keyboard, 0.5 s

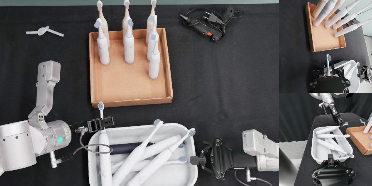R 125 902 198, -96 29 2, 3 1 100, 0. L -89 900 288, 52 74 42, 83 -56 -5, 25. Camera 978, 0 93 37, 100 0 0

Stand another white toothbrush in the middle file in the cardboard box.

L> r1 w1 l1 x25
